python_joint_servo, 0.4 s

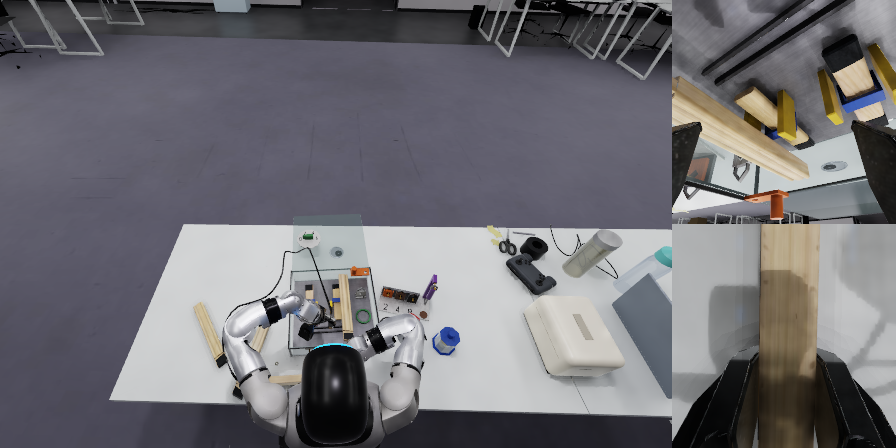R joints -74 -34 96 -35 87 43 -26, 127 29 17, -2 46 -89, 100 3 0, 21. L joints -86 46 -77 -5 34 -52 -56, 281 33 108, 29 -18 -94, 53 85 0, 80. Camera -108 13 1027, 65 -3 -76, -3 -100 2
right.servo_j([-1.296, -0.593, 1.679, -0.616, 1.521, 0.757, -0.456])
right.gripper.move(0.021)
left.servo_j([-1.502, 0.801, -1.343, -0.087, 0.589, -0.911, -0.985])
left.gripper.move(0.080)

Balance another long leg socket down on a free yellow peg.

right.servo_j([-1.404, -0.639, 1.600, -0.692, 1.692, 0.786, -0.492])
right.gripper.move(0.000)
left.servo_j([-1.510, 0.849, -1.315, -0.105, 0.559, -0.944, -0.945])
left.gripper.move(0.056)
